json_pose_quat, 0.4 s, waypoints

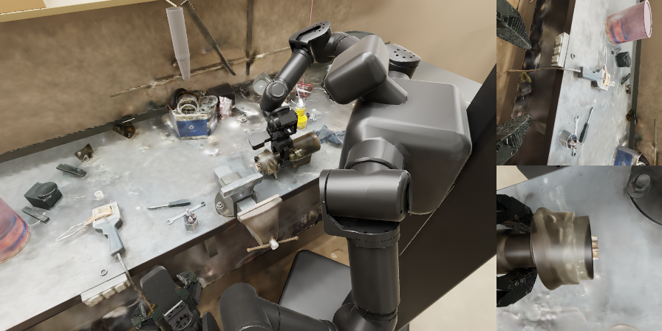R 300 -208 52, 8 -23 -97, 73 -65 21, 50. L 378 443 137, 75 -31 -59, -38 -93 1, 95. Camera 56 591 826, 31 -65 -70, -90 -43 -1
{"right": {"position": [0.300, -0.208, 0.052], "rotation": [0.120, 0.907, 0.403, -0.011], "gripper": 0.050}, "left": {"position": [0.378, 0.443, 0.137], "rotation": [0.092, 0.874, -0.171, 0.445], "gripper": 0.095}}

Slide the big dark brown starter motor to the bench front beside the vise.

{"right": {"position": [0.283, -0.208, 0.048], "rotation": [0.109, 0.907, 0.405, -0.025], "gripper": 0.008}}
